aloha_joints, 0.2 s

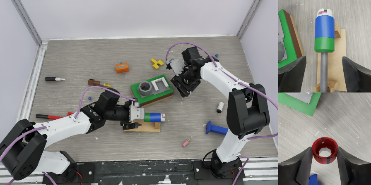R joints 16 99 73 -46 -7 -28, 337 -202 82, 25 21 -95, 71 -71 3, 41. L joints -44 76 34 8 33 41, 206 9 105, 12 -87 -47, -95 4 -30, 64. Camera -182 16 959, 51 -1 -86, -3 -100 -1
[-0.761, 1.334, 0.598, 0.131, 0.584, 0.722, 0.73, 0.282, 1.732, 1.272, -0.804, -0.123, -0.486, 0.47]

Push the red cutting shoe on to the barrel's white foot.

[-0.761, 1.334, 0.598, 0.131, 0.584, 0.722, 0.73, 0.352, 1.754, 1.334, -1.036, -0.114, -0.552, 0.35]
